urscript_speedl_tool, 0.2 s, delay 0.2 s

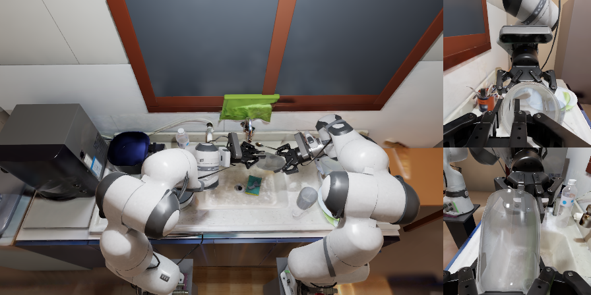R 233 1029 566, -89 44 -13, -15 0 99, 70. L 178 982 589, 96 23 14, 15 0 -99, 20. Camera 1277, 0 84 54, 100 0 0

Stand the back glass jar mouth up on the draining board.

speedl(in_tool([-0.003, -0.002, 0.002, 0.00, 0.00, 0.00]), a=5) # right
rq_move(168) # right
speedl(in_tool([0.001, 0.003, 0.000, 0.02, -0.01, 0.00]), a=5) # left
rq_move(255) # left
